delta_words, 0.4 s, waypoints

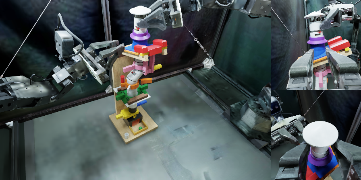R 17 204 513, -96 28 7, 8 4 100, 36. L -45 256 465, 78 -32 55, 57 0 -82, 22. Camera 633, 1 67 74, 100 -1 0

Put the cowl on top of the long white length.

R down 5 cw 1 tipright 1 close 36 L near 1 tipaway 0 open 1
